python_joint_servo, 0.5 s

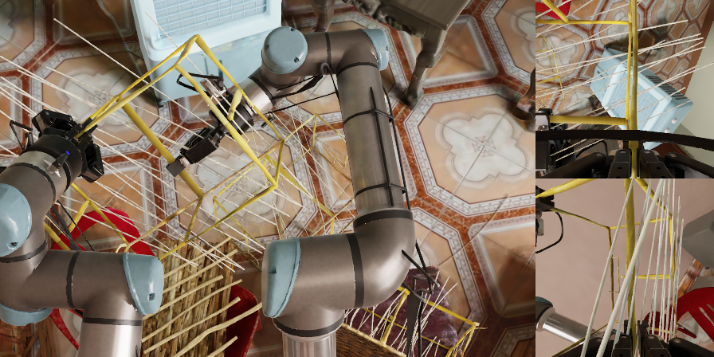R joints 92 -53 47 -12 -38 68, 510 150 861, -60 77 -20, 57 25 -78, 9. L joints 82 -115 98 -128 -93 50, 486 266 1048, 80 -17 -57, 55 58 60, 7. Camera -104 19 1936, 47 -3 -88, -7 -100 0
right.servo_j([1.597, -0.932, 0.826, -0.215, -0.657, 1.181])
right.gripper.move(0.009)
left.servo_j([1.435, -1.999, 1.714, -2.241, -1.628, 0.872])
left.gripper.move(0.007)

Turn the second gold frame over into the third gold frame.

right.servo_j([1.581, -0.694, 0.929, 0.143, -0.707, 0.989])
right.gripper.move(0.000)
left.servo_j([1.351, -1.578, 1.267, -1.652, -1.539, 0.790])
left.gripper.move(0.000)
